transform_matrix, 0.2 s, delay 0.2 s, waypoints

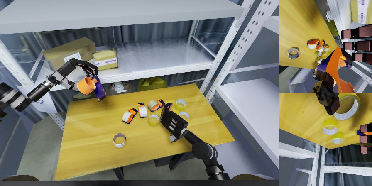R 565 -278 120, 25 14 -96, 97 -7 24, 99, tips -33 88 163, 22 192 213, 19 218 189, 18 237 157. L 650 277 420, -20 -96 18, -90 25 36, 55, tips -40 -88 164, 2 -172 179, -29 -185 151, -33 -186 110. Base. Camera 113 -3 932, 67 -1 -75, 0 -100 1
right matrix: 0.031 0.969 0.246 0.565 0.987 -0.068 0.144 -0.278 0.157 0.239 -0.958 0.120; gripper: 0.099; thumb: -0.033 0.088 0.163; index: 0.022 0.192 0.213; middle: 0.019 0.218 0.189; ring: 0.018 0.237 0.157
left matrix: 0.390 -0.898 -0.202 0.650 0.089 0.255 -0.963 0.277 0.916 0.358 0.180 0.420; gripper: 0.055; thumb: -0.040 -0.088 0.164; index: 0.002 -0.172 0.179; middle: -0.029 -0.185 0.151; ring: -0.033 -0.186 0.110
base: 0.000 0.000 0.000

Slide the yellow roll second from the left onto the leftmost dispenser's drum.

right matrix: 0.031 0.969 0.245 0.560 0.987 -0.068 0.144 -0.278 0.156 0.238 -0.959 0.120; gripper: 0.098; middle: 0.020 0.219 0.189
left matrix: 0.392 -0.898 -0.200 0.650 0.091 0.254 -0.963 0.277 0.916 0.359 0.181 0.421; gripper: 0.053; thumb: -0.039 -0.088 0.165; index: 0.002 -0.173 0.180; middle: -0.029 -0.186 0.151; ring: -0.033 -0.185 0.109
base: 0.000 0.000 -0.001
